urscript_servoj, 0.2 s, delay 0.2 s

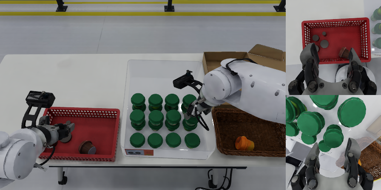R joints 8 -60 -23 -72 13 7 58, 530 -155 123, 15 16 -97, 55 -83 -5, 67. L joints -18 -14 34 -124 -8 40 -18, 448 296 186, 68 -6 -73, -9 -100 -1, 76. Camera 153 18 773, 57 2 -82, 1 -100 -2
servoj([0.1478, -1.0502, -0.3929, -1.2585, 0.2243, 0.1209, 1.0046]) # right
rq_move(112) # right
servoj([-0.3069, -0.2420, 0.6017, -2.1705, -0.1382, 0.6963, -0.3070]) # left
rq_move(94) # left

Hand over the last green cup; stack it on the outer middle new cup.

servoj([0.1017, -0.8556, -0.3101, -1.3992, 0.3077, 0.0375, 0.8234]) # right
rq_move(115) # right
servoj([-0.3243, -0.2175, 0.6006, -2.1376, -0.1621, 0.7003, -0.3625]) # left
rq_move(92) # left
